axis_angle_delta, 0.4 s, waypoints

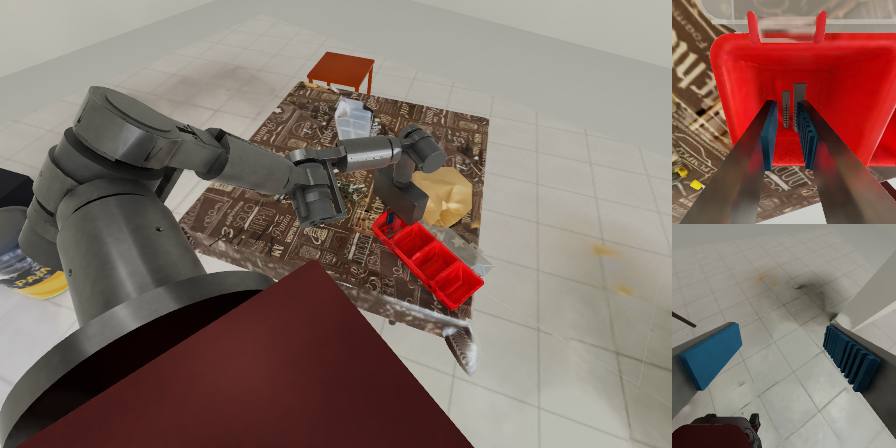R 519 -380 92, 73 -2 -68, -2 -100 0, 74. L 486 402 35, 2 -1 -100, -2 -100 1, 17. Base. Head 52 53. Camera 27 64 747, 37 48 -79, 80 -61 0

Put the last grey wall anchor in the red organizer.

right position: 0.0 0.0 0.0
left position: 0.2 -0.7 2.8; rotation: -0.12 -0.28 -0.95 0.9; gripper: 1.6
base: 0.0 0.0 0.0
head: -0.1 0.0
